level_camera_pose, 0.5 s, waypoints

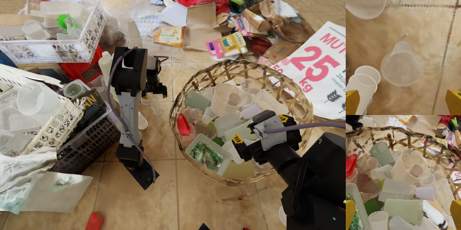R 232 385 187, -11 45 89, 85 -43 32, 94. L -103 698 546, 0 100 -1, 100 0 6, 84. Camera 860, 0 86 52, 100 0 0
R558596297489545589585457532094 L474674386500600499600500506084

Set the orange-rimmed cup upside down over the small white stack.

R558596297489544589585457532094 L474694384500600498600500505084
